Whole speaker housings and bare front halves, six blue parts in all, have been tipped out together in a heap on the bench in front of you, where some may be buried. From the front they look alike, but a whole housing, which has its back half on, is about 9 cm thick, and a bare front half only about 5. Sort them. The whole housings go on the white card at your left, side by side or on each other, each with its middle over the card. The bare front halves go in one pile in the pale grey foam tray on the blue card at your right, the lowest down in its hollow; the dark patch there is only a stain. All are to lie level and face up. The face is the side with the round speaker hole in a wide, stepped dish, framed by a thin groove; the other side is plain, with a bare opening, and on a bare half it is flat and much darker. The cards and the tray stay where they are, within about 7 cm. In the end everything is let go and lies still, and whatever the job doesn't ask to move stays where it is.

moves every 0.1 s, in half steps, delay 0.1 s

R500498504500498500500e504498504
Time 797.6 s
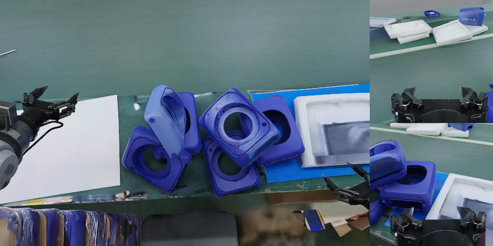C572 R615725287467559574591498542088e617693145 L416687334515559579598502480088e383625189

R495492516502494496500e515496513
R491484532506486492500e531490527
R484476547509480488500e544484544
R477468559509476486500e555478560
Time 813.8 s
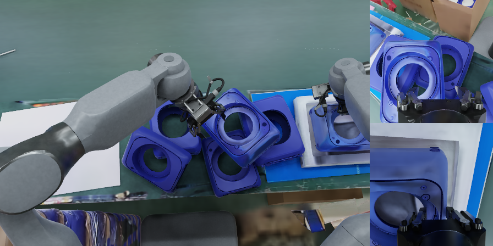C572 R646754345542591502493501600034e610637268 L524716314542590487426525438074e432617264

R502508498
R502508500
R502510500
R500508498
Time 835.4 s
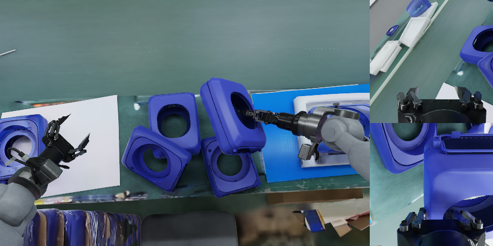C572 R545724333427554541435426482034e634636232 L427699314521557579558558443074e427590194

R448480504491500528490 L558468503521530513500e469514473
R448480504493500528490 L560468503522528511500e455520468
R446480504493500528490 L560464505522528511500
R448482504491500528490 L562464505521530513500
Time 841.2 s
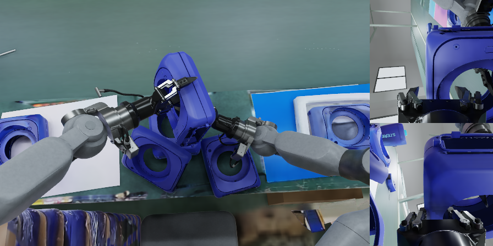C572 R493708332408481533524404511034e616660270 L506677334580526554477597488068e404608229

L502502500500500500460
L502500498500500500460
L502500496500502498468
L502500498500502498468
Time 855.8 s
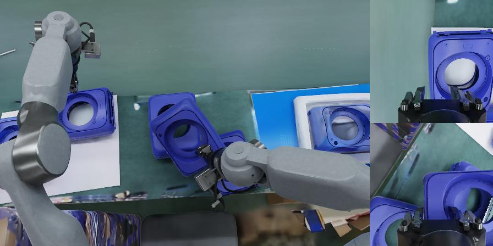C572 R515733296474594524447466578047e609618252 L405731357476597497515501401048e430631273

R565496517499534514490
R563496515499532514490e555516434
R565496519499532514490e547512432
R565496519499532514490
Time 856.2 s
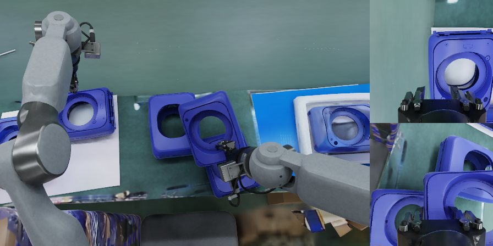C572 R529733300472591530471462588047e623624240 L405731357476597497515501401048e430631273

R563496519499534516490
R563494519499532516490e543532434
R563494521499532514490e533522433
R565494523501532514490
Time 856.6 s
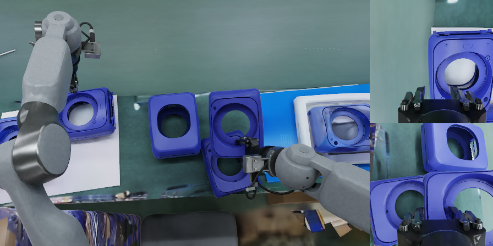C572 R543732304470589536497462592047e633632227 L405731357476597497515501401048e430631273

R563494521501534514490
R561494521499534516490e523528441
R561492523501532516490e508506444
R569492525501532512490
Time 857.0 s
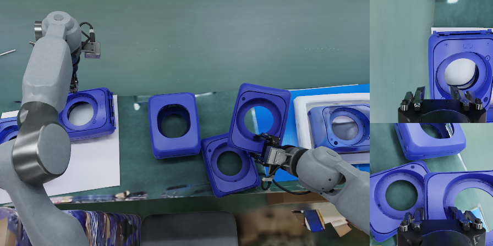C572 R556732308471586543524463590047e639639215 L405731357476597497515501401048e430631273

R563492523499532514490
R565492525501534514490e490472462
R567494525501534514490e479448469
R571496521499532512490
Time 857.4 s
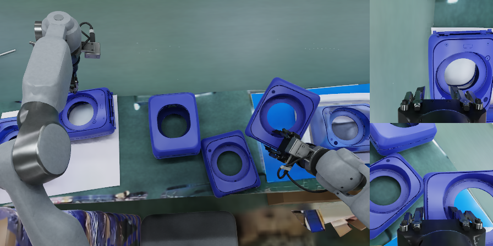C572 R570731313474583549549467581047e639638206 L405731357476597497515501401048e430631273

R567496523499532514490
R565492525501532514490e481462485
R567492525501532512490e474452491
R571496521499534512490
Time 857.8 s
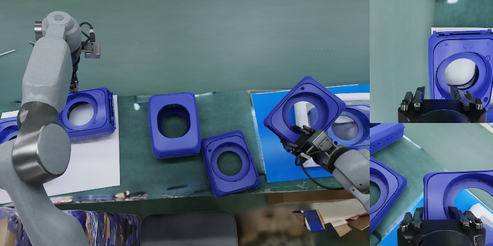C572 R584730318478580555570474567047e636631202 L405731357476597497515501401048e430631273

R567498521499534514490
R567494523501532512490e490482498
R565494523501532514490e488478503
R569496521499532512490
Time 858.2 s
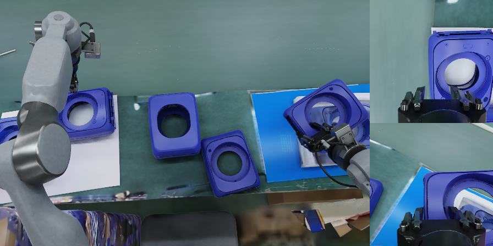C572 R598730322484579559586482547047e634628201 L405731357476597497515501401048e430631273

R569496523499532512490
R567496525499532514490
R563496525501532514490e495492512
R537494516502518508490e489482512
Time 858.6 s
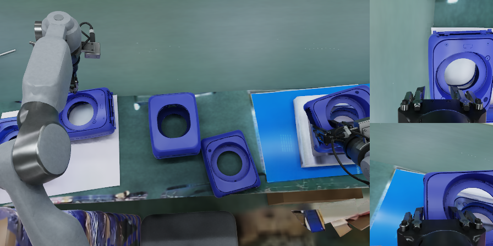C572 R612730326491578562596491525047e634628201 L405731357476597497515501401048e430631273

R534500511500514504490
R531502515502518508490
R533506513500518508490
R520504509500510506490e495494512
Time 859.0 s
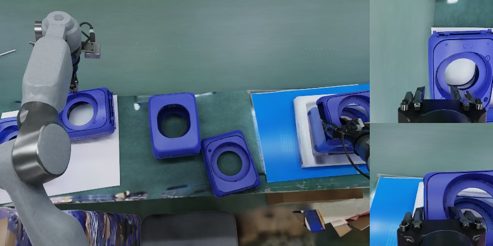C572 R620730329495578563599496512047e633627203 L405731357476597497515501401048e430631273

R510508506502506502490e495492514
R504514504
R498518502
R498516502500500502490
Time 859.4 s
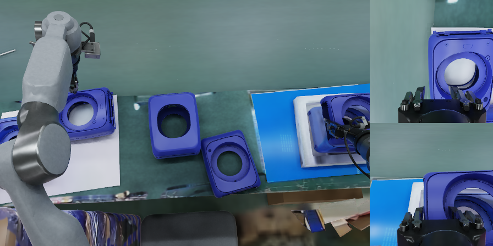C572 R623733330497578563600498507047e633627205 L405731357476597497515501401048e430631273

R500510504
R500508504500502502490
R498508502
R498508502
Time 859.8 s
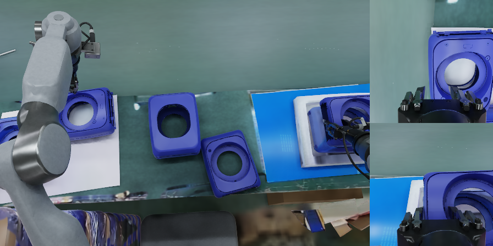C572 R624735330497578563600499506047e634628206 L405731357476597497515501401048e430631273

R498508504
R498506504
R496500504
R496496504
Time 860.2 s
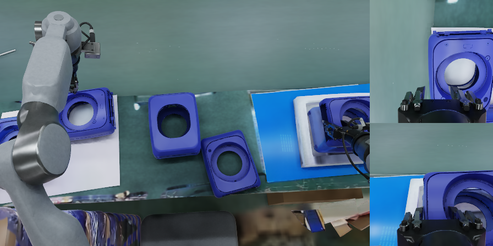C572 R624737330497578562600499506047e635629206 L405731357476597497515501401048e430631273

R496496504
R496498502
R496498502
hold
hold
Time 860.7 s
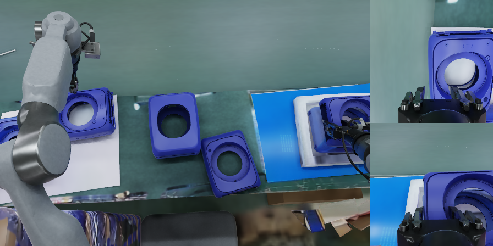C572 R624737330497578563600499506047e635629207 L405731357476597497515501401048e430631273

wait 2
R500506498492502502490
R500514494484502503490
R504520498488502501490
R504526500e495492524
R502526498e493488522
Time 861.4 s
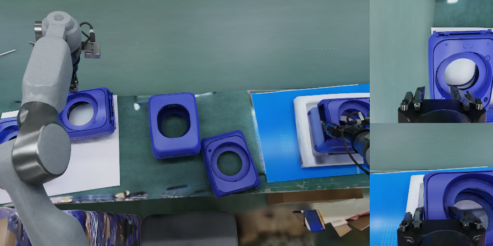C572 R624740330496582557600501506047e635630209 L405731357476597497515501401048e430631273

R504520496
R502508500500500500516
R502504500500500500516
R502502498500500500513
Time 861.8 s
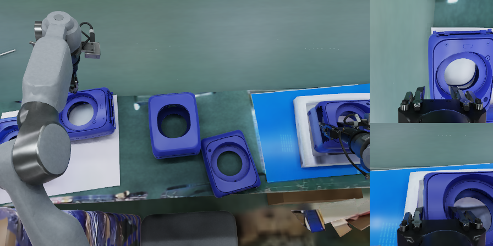C572 R624742330496582557600501505053e635630212 L405731357476597497515501401048e430631273

R502504498
R500504496
R500504496
R500504496
R501478480
R501452466
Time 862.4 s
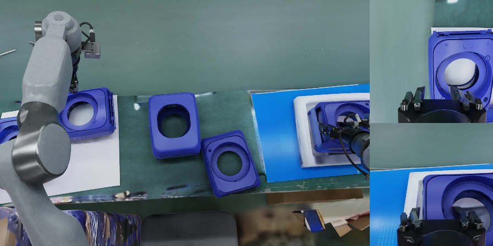C572 R624742329496582557600501505061e633628211 L405731357476597497515501401048e430631273

R503418466
R501406468e440418459
R487420483500494498500e443430477
R472442495500488498500
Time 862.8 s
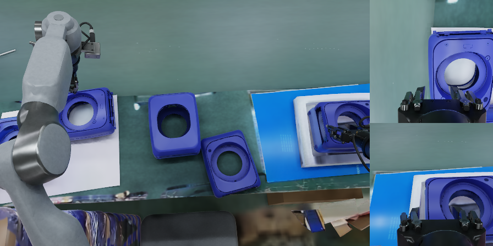C572 R624726323496582557600501506061e625616204 L405731357476597497515501401048e430631273

R450472504498482500526
R439488513500478498526e481480523
R431502515498476498518e480480537
R433506515498476496505
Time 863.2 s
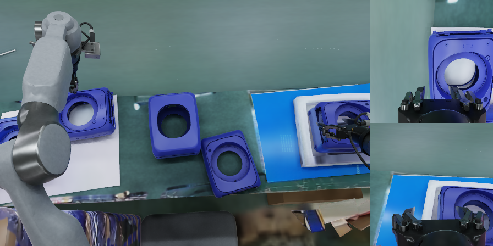C572 R613721324488582555598501520085e621611205 L405731357476597497515501401048e430631273

R433506517498476498500
R431504517498476498500
R433506517498476498500e486490541
R433504517498476498500e482488545
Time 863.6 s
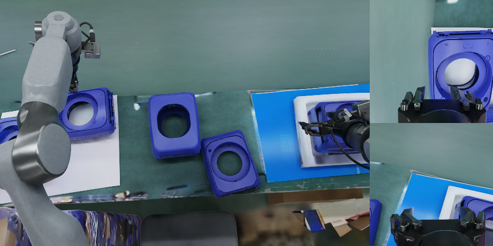C572 R599722327480583552593499537087e619610212 L405731357476597497515501401048e430631273

R437504517498476498500
R433504519498476498500
R435504519498476498500
R433504519500476498500
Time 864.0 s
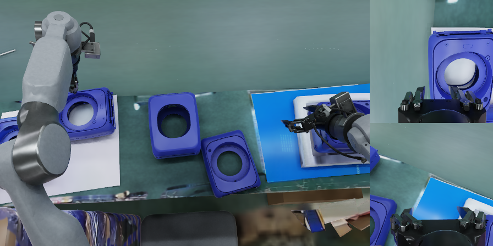C572 R585723331473584546585499552087e617609221 L405731357476597497515501401048e430631273

R435504519500476498500
R433504517498476498500
R435502519498476496500
R435502519500476496500
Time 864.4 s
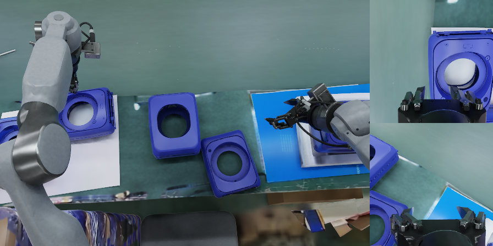C572 R571724334466585540575499566087e614609230 L405731357476597497515501401048e430631273

R433504519500476498500
R433506519498476498500
R435504519498476498500
R435502521500476498500
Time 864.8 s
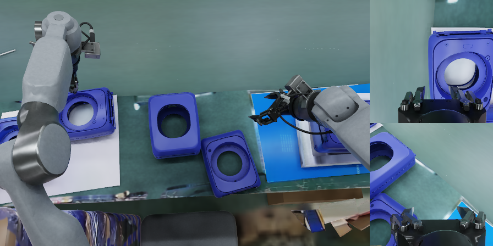C572 R557725337461586533562498579087e608609241 L405731357476597497515501401048e430631273

R435504519500476498500
R433504519498476498500
R435504521498476498500
R435504521500476498500
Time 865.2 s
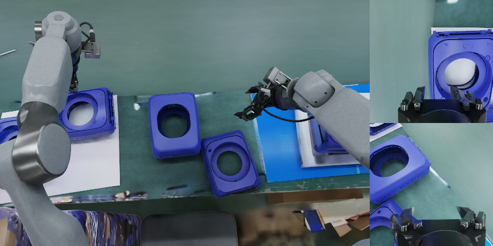C572 R543725341457587524547499588087e600610251 L405731357476597497515501401048e430631273

R435504521500476498500
R433504519500476498500
R433504521500476498500e462522546
R433504521498476498500e462524546
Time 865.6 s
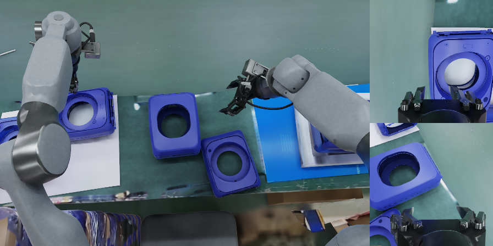C572 R530726344454588516531499595087e591612260 L405731357476597497515501401048e430631273

R433504523498476498500
R433502523500476498500
R433502521500476498500
R435502521500478498500
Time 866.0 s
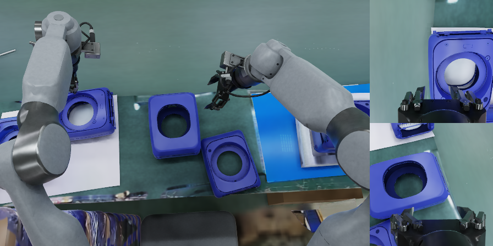C572 R516727347454589506513500599087e583617269 L405731357476597497515501401048e430631273

R459502516502486498500e483526525
R465502514502488500500e491528524
R461500512498488502500
R459502512500486500500
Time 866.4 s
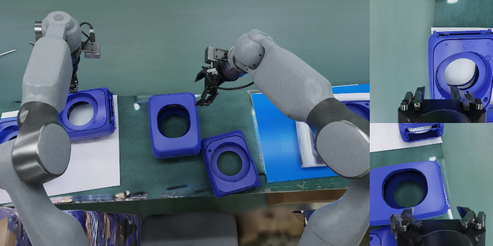C572 R507728350454589501502500600087e577622275 L405731357476597497515501401048e430631273

R472500511502490498500
R480502509500494498500e497522516
R480502507500494500500e501526516
R480500505498494502500
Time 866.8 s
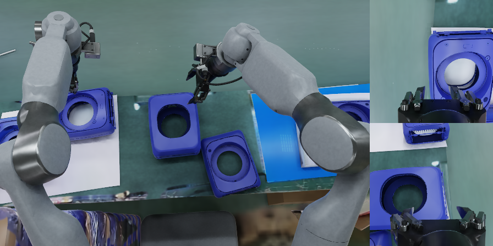C572 R501728351455589497495500600087e573625279 L405731357476597497515501401048e430631273

R486500505
R484500505502496500500
R486500503500494500500e504518508
R488502501e506522510
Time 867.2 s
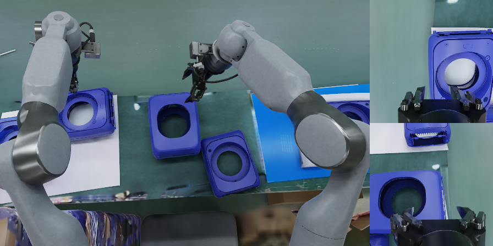C572 R499728352455589495491501600087e572628281 L405731357476597497515501401048e430631273

R488500503500498502500
R492500504
R494500504
R494502500
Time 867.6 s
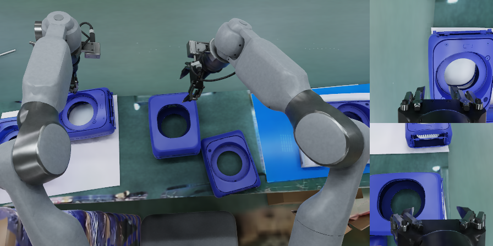C572 R497728353455589495490501599087e572631282 L405731357476597497515501401048e430631273

Re506510504
Re506510504
hold
hold
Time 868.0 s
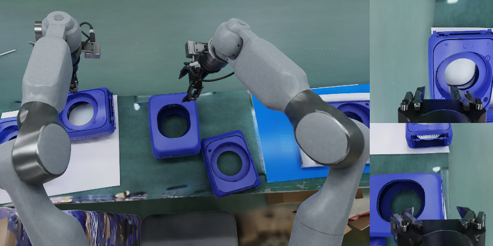C572 R496728353455589495489501599087e572632282 L405731357476597497515501401048e430631273

hold
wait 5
R488526499
R476554497500498500500
R474556493
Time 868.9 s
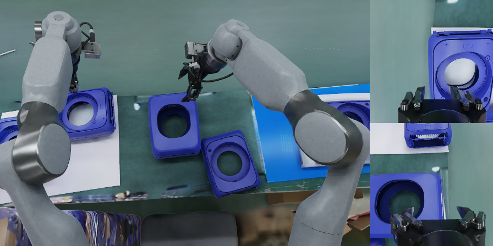C572 R495731353455589495489500599087e572633283 L405731357476597497515501401048e430631273

R472552495e497538518
R472548499e501540516
R472548495
R484528497
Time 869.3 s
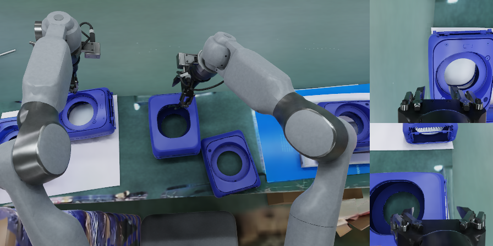C572 R490742352455589494488501599087e570640287 L405731357476597497515501401048e430631273

R486522499
R486522499
R484526497e506528508
R486520497e510528508
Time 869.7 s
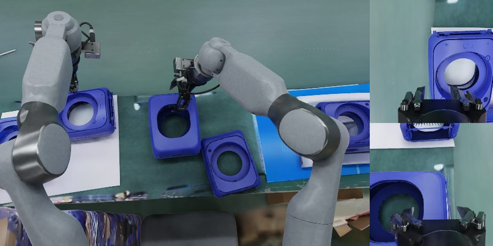C572 R487748351456589494488501599087e569644288 L405731357476597497515501401048e430631273

R488514499
R494510504
R496510502
R492510500
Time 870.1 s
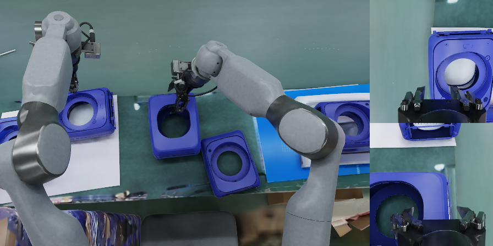C572 R486751351455589494488501599087e570648289 L405731357476597497515501401048e430631273

R492510500e508518504
R492510500e510520504
R494506500
R498502502500500500460
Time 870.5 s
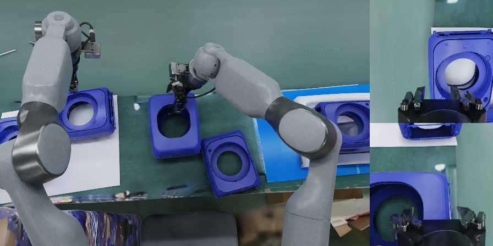C572 R484753351455589494488501599087e570651290 L405731357476597497515501401048e430631273

R500500502502500500460
R498500500502500500460
R498500498500500500460
R500498500500500500460
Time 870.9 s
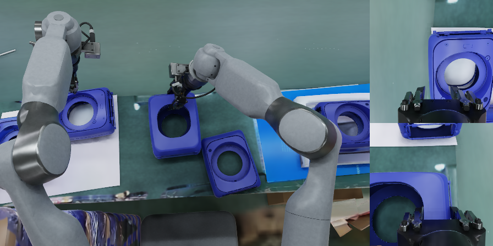C572 R484753351455589494488500599049e570651290 L405731357476597497515501401048e430631273

R500498500500500500460
R500498500500500500460
hold
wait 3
R500480500 L511490488502500492526
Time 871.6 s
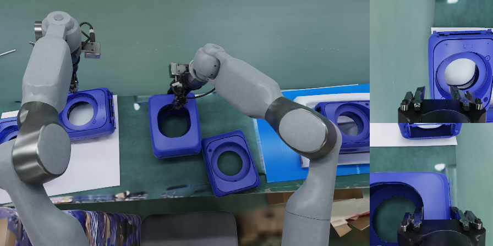C572 R484753351455589494488500599049e570651290 L405731357476597497515501401048e429631272

R500460500 L521480479505502486526
R498438502500502502490 L523474475507502484517
R496426502498502504490 L527476475507502484500
R496426500e518482491 L525480475505502486500
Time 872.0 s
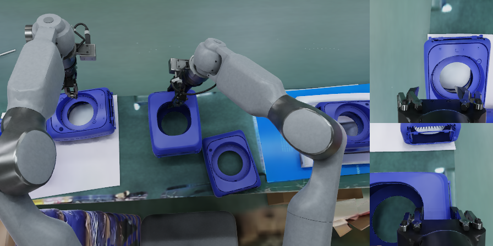C572 R484745350455589494489501599049e571647289 L408728353484599500514503401074e425625267

R494442498489508514490e528506497 L531474469507502482500
R490454490479514523490 L540466464511502476500
R495470488473516525490 L542460460511504474500
R493472488473516525490 L544462458511504474500
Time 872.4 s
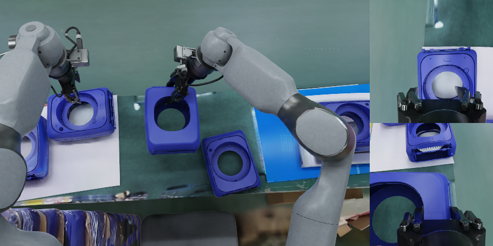C572 R483733349446583488494511599049e576647288 L414722347498600507514507401074e417618256

R494472490475516525490 L544462458511504474500
R495472488475516525490 L544462458509504476500e459476432
R493472488473516525490 L544462460511504476500e463482432
R491472486473514525490 L542462458511504476500
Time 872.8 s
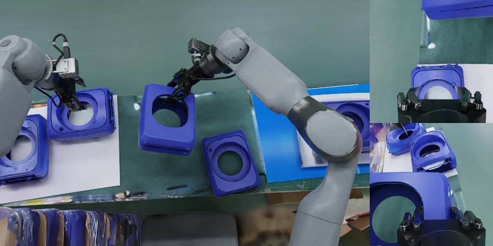C572 R482727346431569480502529596049e583653288 L423714339516598514513512402074e407613242

R493472486475514527490 L538462456509502474500
R495472486475516527490 L542462458511502474500
R493474486473516525490 L542462458511502474500
R491472482473514525490e526518491 L542462456511504474500
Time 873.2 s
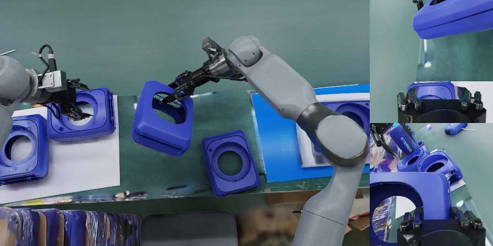C572 R481722343417551477505547588049e590659286 L431707331533592521514517402074e398613228

R491472484473514525490e528516489 L542462460511504476500
R495476486473514523490 L542462460511504476500
R493474484473516525490 L542462458511504474500
R493472482475514525490 L542462458511502474500
